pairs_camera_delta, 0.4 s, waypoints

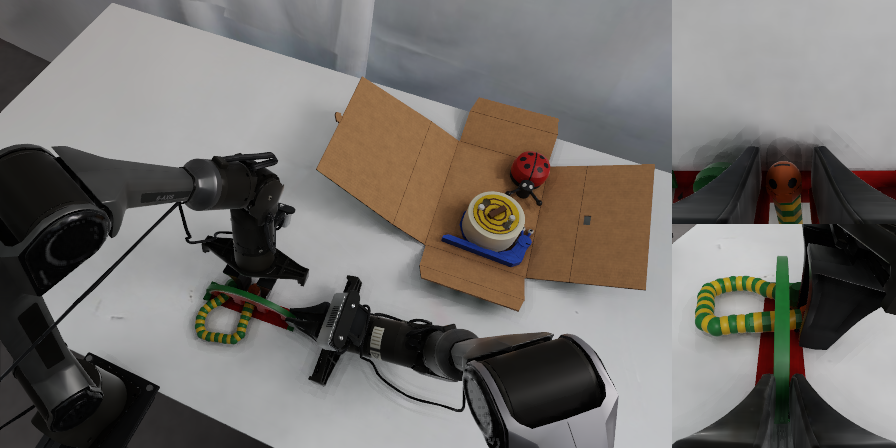R -61 143 737, -88 -11 46, 34 -82 45, 8. L -125 100 768, -9 68 73, 94 30 -17, 28. Camera 732, 0 -49 -87

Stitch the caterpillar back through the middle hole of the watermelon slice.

R: position x=+0 y=+0 z=+0 grip=-8 | L: position x=-2 y=+4 z=-5 rotation rx=-0.3 ry=-0.3 rz=-0.5 grip=+1
